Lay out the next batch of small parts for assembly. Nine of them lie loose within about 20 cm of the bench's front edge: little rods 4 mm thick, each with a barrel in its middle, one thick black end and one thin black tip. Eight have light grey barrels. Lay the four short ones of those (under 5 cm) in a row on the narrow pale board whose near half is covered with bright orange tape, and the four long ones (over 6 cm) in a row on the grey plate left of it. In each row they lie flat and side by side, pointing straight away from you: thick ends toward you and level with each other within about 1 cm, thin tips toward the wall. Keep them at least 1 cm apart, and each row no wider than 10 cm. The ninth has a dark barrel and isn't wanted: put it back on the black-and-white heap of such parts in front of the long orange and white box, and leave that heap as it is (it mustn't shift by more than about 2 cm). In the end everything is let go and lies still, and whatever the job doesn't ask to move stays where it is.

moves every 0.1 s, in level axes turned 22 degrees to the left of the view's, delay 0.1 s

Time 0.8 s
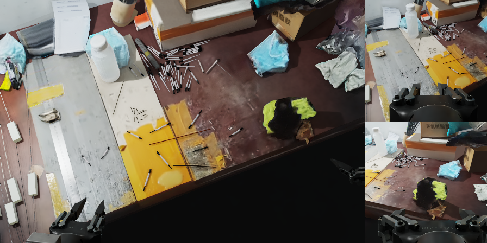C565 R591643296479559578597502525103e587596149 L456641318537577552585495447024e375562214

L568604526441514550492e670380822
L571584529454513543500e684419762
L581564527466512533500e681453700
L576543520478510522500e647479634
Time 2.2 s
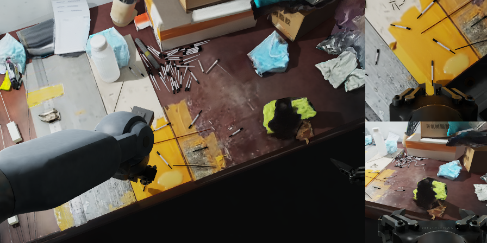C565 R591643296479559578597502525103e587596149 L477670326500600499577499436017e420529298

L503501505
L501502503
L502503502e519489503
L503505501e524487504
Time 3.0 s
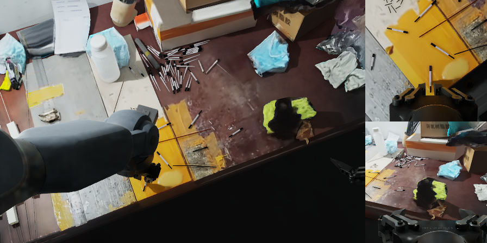C565 R591643296479559578597502525103e587596149 L479673328499600499577500436017e433524301

L503504502e515495502
L502504503
L502504502
L502506500
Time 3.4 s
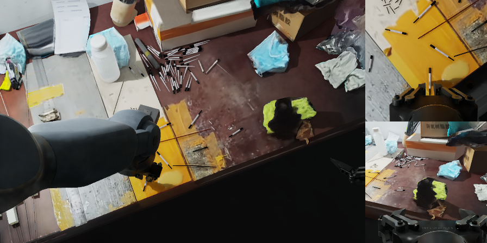C565 R591643296479559578597502525103e587596149 L480674328499600499577500436017e436524302

L502506501
L501505501
L501505502
L500506501
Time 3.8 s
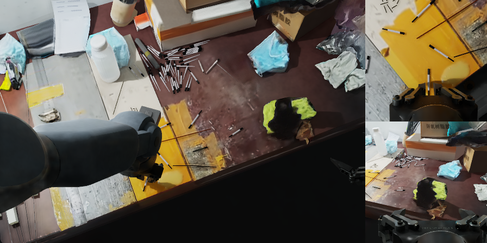C565 R591643296479559578597502525103e587596149 L481676328500600499577500436017e437525303

L500504501
L500504501
L500500500
hold
L500499500
hold
L500501500500500500483
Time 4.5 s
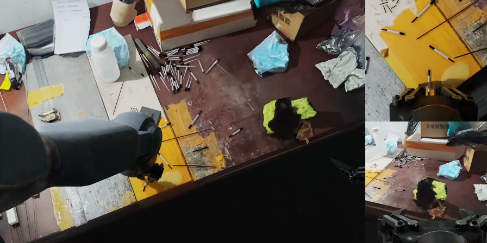C565 R591643296479559578597502525103e587596149 L481677328500600499577500436016e437526303

L500502501500499500483
L500501501500499500491
L500499501
L500491500
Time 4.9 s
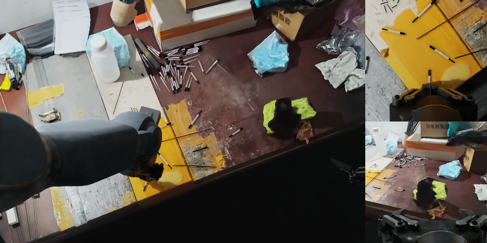C565 R591643296479559578597502525103e587596149 L481677328500600499578500437003e437525303

L500483500
L500487501
L501496500
hold
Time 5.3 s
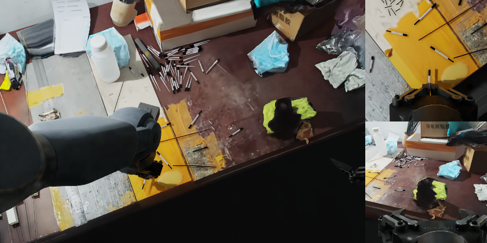C565 R591643296479559578597502525103e587596149 L480673329499600499578500437004e436523302

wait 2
L498497501500506500497
L495495502500512500497
L489494504500524499497
L482495504500535500497
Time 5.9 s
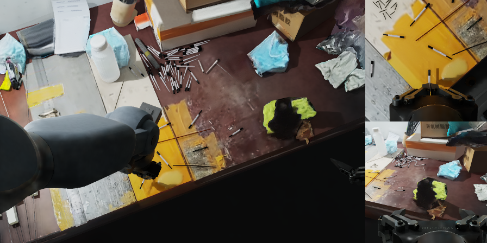C565 R591643296479559578597502525103e587596149 L479671329500600500562500422004e436521301

L476496505500543500497e507484495
L476497506500549500497e510483495
L471497507500551501497
L473499507500551500497
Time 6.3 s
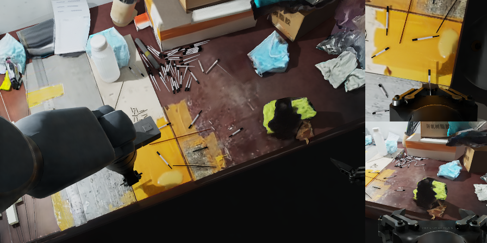C565 R591643296479559578597502525103e587596149 L469671332500600500494500400004e435517299

L472499508500551501497e489499496
L473499507500550501497e482502496
L476500508500549499497
L474500507500551500497
